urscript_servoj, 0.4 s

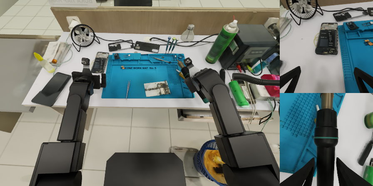R joints -10 11 9 -95 8 17 72, 569 -228 73, 54 -16 -82, 35 -85 40, 39. L joints 6 -8 1 89 1 -1 -37, 608 268 71, 84 8 -54, 1 -99 -12, 99. Torso joints 20. Base. Camera 218 26 569, 50 1 -87, 0 -100 -1
servoj([-0.1819, 0.1980, 0.1611, -1.6610, 0.1362, 0.2881, 1.2521]) # right
rq_move(155) # right
servoj([0.1039, -0.1420, 0.0139, 1.5451, 0.0168, -0.0170, -0.6509]) # left
rq_move(3) # left
set_torso([0.020])
set_base([0.000, 0.000, 0.0000])

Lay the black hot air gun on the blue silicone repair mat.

servoj([-0.1942, 0.2001, 0.1732, -1.6566, 0.1299, 0.3040, 1.2455]) # right
rq_move(198) # right
set_base([0.000, 0.000, -0.0002])
